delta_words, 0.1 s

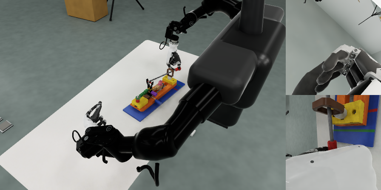R 207 764 1127, 34 70 -63, -58 68 44, 16, tips -36 126 219, -31 160 204, -40 120 158, -60 125 150, -80 130 142. L -183 633 687, 12 -33 94, -59 73 34, 27, tips 36 124 222, 32 167 207, 41 123 159, 61 128 151, 82 134 144. Camera 841, 0 65 76, 100 0 0

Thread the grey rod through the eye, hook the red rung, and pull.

R left 7 up 2 near 8 tipaway 0 close 16t500500500i500500500l500500500 L right 0 open 6t500500500
